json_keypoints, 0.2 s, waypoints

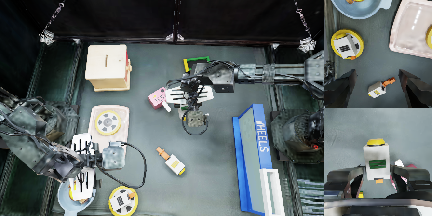R 79 -37 88, -4 6 -100, -14 99 7, 40. L -158 211 184, 1 -18 -98, 98 20 -2, 59. Camera -201 28 784, 36 2 -93, 4 -100 -1
{"right": {"points": [84.5, -44.2, 208.1, 83.6, -66.2, 86.4, 75.2, -7.3, 90.4]}, "left": {"points": [-159.5, 232.7, 302.1, -119.6, 219.2, 183.1, -196.8, 203.7, 185.0]}}

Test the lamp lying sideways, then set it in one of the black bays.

{"right": {"points": [103.7, -51.7, 207.8, 98.7, -51.8, 87.5, 98.3, -31.9, 89.1]}, "left": {"points": [-187.8, 213.6, 285.3, -149.0, 208.8, 165.1, -225.5, 186.6, 167.7]}}
